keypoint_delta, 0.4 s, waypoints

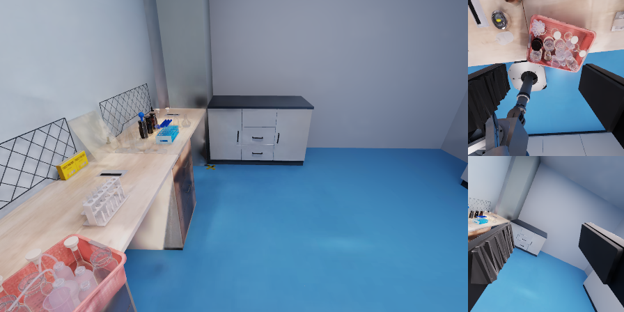R 514 -68 142, -6 -12 99, 89 -46 -1, 72. L -589 132 292, 15 99 -3, 16 1 99, 72. Base. Head 0 26. Camera 673, 0 45 90, 100 0 0

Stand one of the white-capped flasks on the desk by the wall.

R500500500500500500500500500 L500500500499500495501500504 B520501493
